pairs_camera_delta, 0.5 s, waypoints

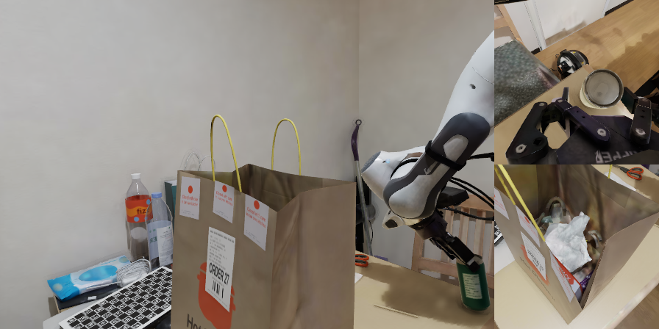R 534 241 816, 69 72 3, -3 7 -100, 80. Camera 491, -4 -99 -15

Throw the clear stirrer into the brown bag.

position x=+0 y=-2 z=-3 rotation rx=-0.5 ry=+0.0 rz=+0.1 grip=+1
